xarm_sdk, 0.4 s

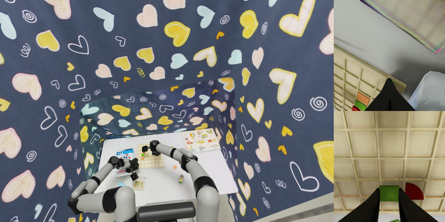R 497 47 20, 0 -1 -100, 100 -3 0, 23. L 398 198 18, 15 -36 -92, -28 88 -39, 0. Camera -87 -1 1164, 67 -4 -74, -8 -100 -1
right.set_servo_cartesian([496.7, 46.5, 20.5, -179.8, 0.5, 88.5])
right.set_gripper_position(219)
left.set_servo_cartesian([397.9, 198.4, 18.0, -157.2, 1.6, -161.8])
left.set_gripper_position(0)

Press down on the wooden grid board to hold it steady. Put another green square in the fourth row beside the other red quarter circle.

right.set_servo_cartesian([498.4, 48.7, 21.7, -180.1, 0.2, 88.9])
right.set_gripper_position(177)
left.set_servo_cartesian([395.0, 199.6, 15.1, -157.7, 1.3, -161.8])
left.set_gripper_position(1)
